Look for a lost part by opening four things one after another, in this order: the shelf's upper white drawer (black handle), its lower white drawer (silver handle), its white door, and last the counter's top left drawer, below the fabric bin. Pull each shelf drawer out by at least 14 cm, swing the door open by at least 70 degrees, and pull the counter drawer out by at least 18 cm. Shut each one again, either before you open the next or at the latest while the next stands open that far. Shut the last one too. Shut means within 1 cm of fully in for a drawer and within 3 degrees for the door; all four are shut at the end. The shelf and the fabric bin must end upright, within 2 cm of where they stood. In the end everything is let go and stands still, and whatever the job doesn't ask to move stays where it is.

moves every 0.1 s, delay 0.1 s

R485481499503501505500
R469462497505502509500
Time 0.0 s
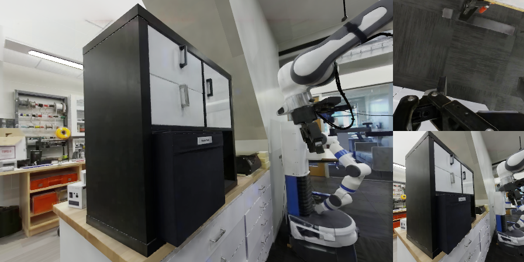C498 R608521396516598485462492408087e661424308

R455443496508503514500
R447431495510503516500
R446427493510504518500
R447428493510504518500
R447431493509505518500
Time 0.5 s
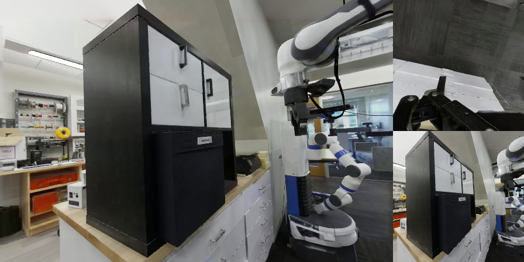C498 R592503395500600495462496408087e665425303

R446432495510505519500
R445434497510505519500
R445434497510505519500
R444434498510505520500
R444434498510504520500
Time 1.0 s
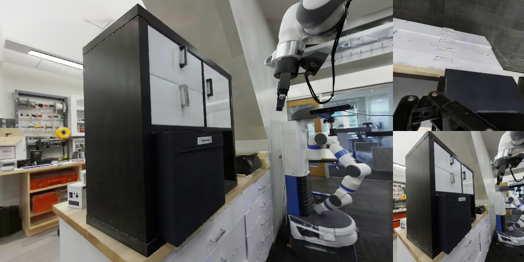C498 R573479394477597509458499409087e669426299

R443434498511504521500
R443434498511505522500
R443434499511505522500
R443435499511505523500
R443436500511505524500
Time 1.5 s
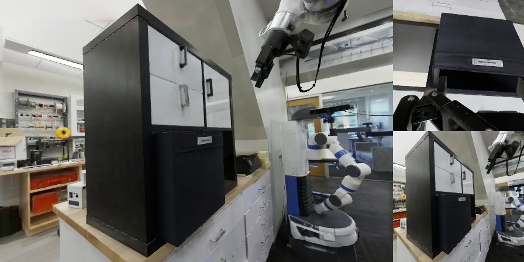C498 R552455394454585526454502411087e670426298

R443437501512504524500
R443440503512504524500
R443443505512504524500
R444447507512505524500
R445450508512505524500
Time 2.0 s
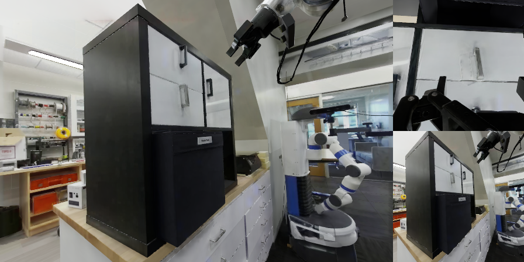C498 R532433394433561542449502414087e667425298

R448454511512505524500
R451456514513505524500
R466469513510504516500
R480481511506503509500
R491488508503502504500
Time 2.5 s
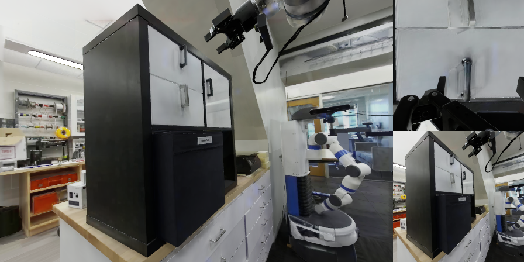C498 R516419395421534551445499416087e659424301

R497488506502502502500
R499489505
R498491504
R498494503
R497497503
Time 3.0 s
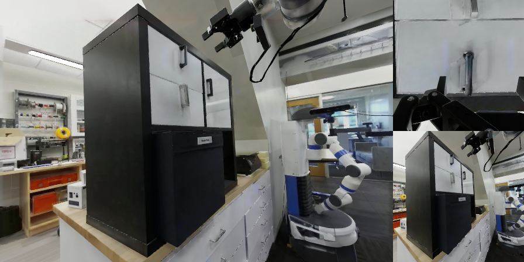C498 R515417396421531553444499417087e657424301

R498500502
R498500501
R499500501
hold
hold
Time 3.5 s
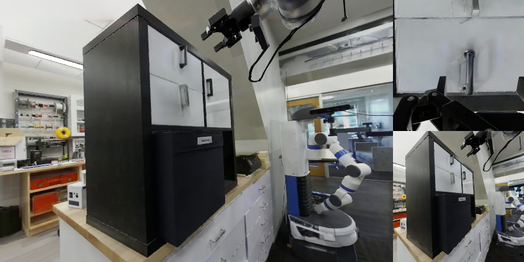C498 R514417397421531553444499417087e655424302

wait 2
R489501508
R477501518
R474501520
R467501526
R462500529
R466499525
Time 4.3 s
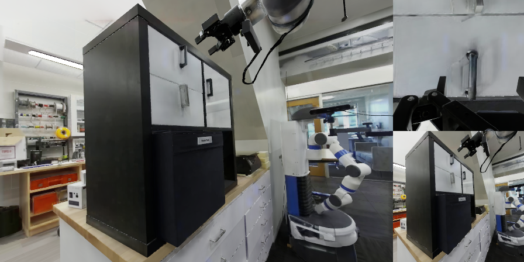C498 R508417402422531553444500417087e649424307

R464498525
R463498525
R467497522
R471498518
R480498512499500500460
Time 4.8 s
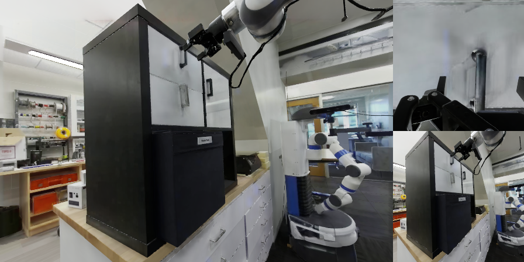C498 R496418411421531554443499418087e638426315

R488497506499500500460
R494497501499500500460
R498497498500500499460
R499498497500500499460
R499500497499500499460
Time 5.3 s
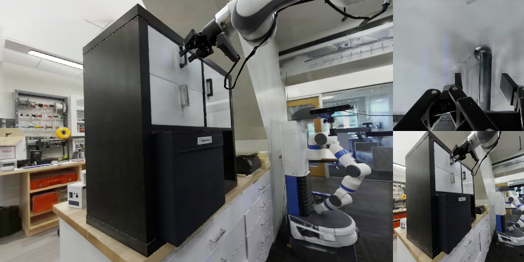C498 R492417414421530554443499418048e634427319

R499501498499500499460
R500502499499500498467
R500502500500500499477
R501501500500500499485
R501501500500500499485
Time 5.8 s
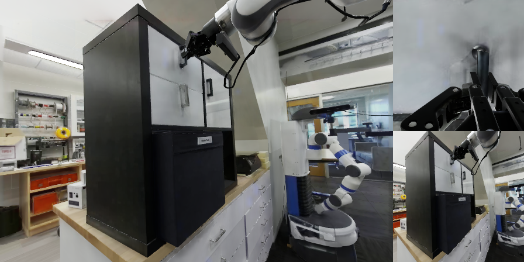C498 R492417413421530554443499418015e634427319

R501501500500500499485
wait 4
R513504492
R525507483
R535509477
R546509470
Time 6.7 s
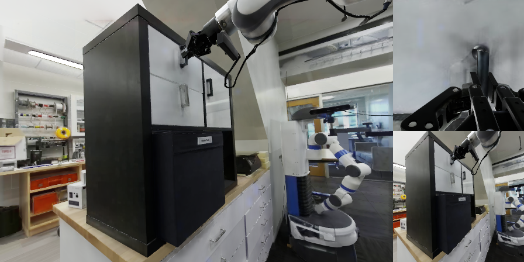C498 R493417413422531554443499418015e636427318

R553509465
R554509464
R555509463
R555509463
R552509465
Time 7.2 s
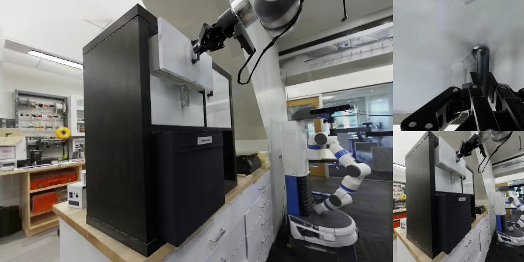C498 R506417404423532554442500418015e647424308

R541509472
R536509475
R532509478
R528509480
R526509482
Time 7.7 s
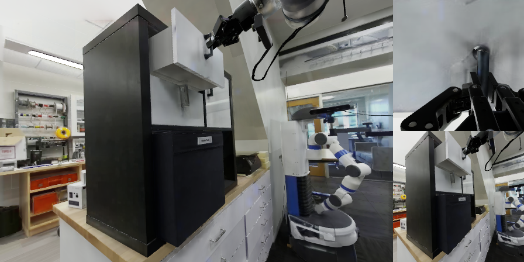C498 R517417397423532555442500419015e658424300

R523509484
R521509485500497502490
R519509486500497502490
R518509487
R517509488
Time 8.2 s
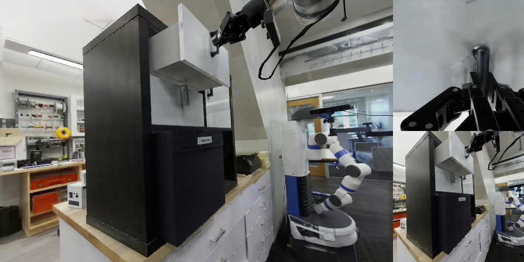C498 R522417393423532555442500419015e663425296

R516509489
R513509490
R511509492
R510509493
R508509494
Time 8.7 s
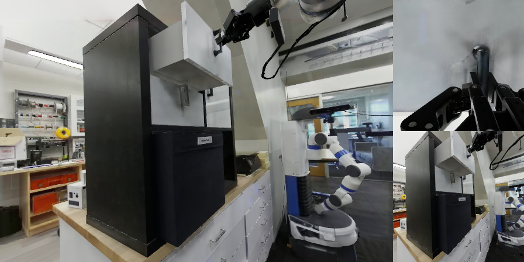C498 R524417392423531555442500419015e665426295

R508509494
R508509494
R507509494
R506509496
R503509497
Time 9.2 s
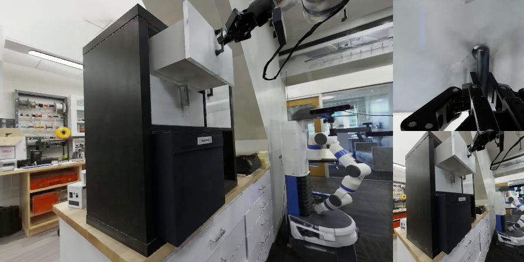C498 R526417391422530554443499418015e667426295

R502509498
R501509499
R501509499
R500509499
R488507508
R476505516
R464503524
R453503532
R444503537
